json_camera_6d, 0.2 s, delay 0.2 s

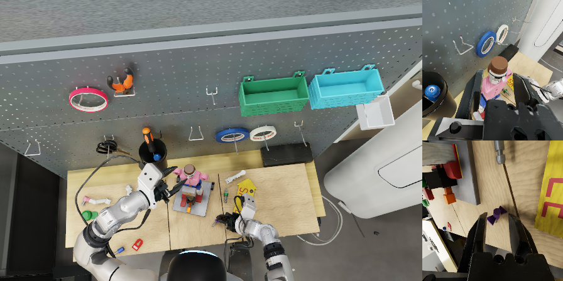R 37 284 1165, -59 2 80, 70 50 50, 27. L -88 95 902, 69 -44 58, 65 72 -24, 40. Camera 1257, 1 -36 -93
{"right": {"position": [0.037, 0.284, 1.165], "rotation": [0.389, -0.866, 0.314, 0.704, 0.500, 0.505], "gripper": 0.027}, "left": {"position": [-0.088, 0.095, 0.902], "rotation": [0.310, -0.540, -0.783, 0.654, 0.718, -0.237], "gripper": 0.040}}

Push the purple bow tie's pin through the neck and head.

{"right": {"position": [0.033, 0.285, 1.169], "rotation": [0.386, -0.869, 0.310, 0.706, 0.494, 0.507], "gripper": 0.026}, "left": {"position": [-0.087, 0.095, 0.902], "rotation": [0.309, -0.540, -0.783, 0.654, 0.718, -0.237], "gripper": 0.041}}
